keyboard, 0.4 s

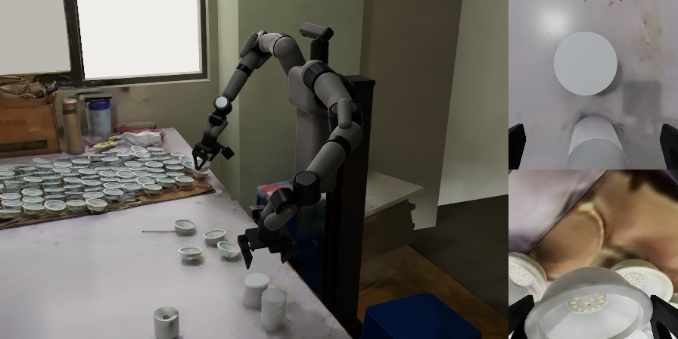R -204 757 2133, -28 96 9, -37 -2 -93, 74. L 28 705 1265, -8 95 29, 95 -1 30, 89. Camera 849, 0 34 94, 100 0 0

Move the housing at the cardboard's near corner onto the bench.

R> s3 x5
